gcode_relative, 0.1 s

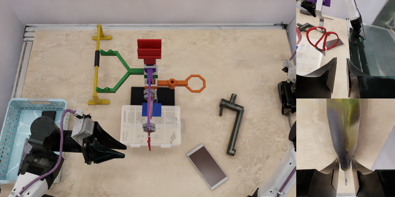R 366 -506 14, 5 -1 -100, 2 -100 1, 25. L 162 89 248, -4 -100 -1, -97 3 25, 19. Camera -7 1 983, 40 2 -92, 0 -100 -2

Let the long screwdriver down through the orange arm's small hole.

T1 G91 G1 X-0.5 Y0.3 Z2.6 A0.1 B0.1 C0.0 S0.4
T2 G91 G1 X0.0 Y0.0 Z0.0 A0.0 B0.0 C0.0 S23.3
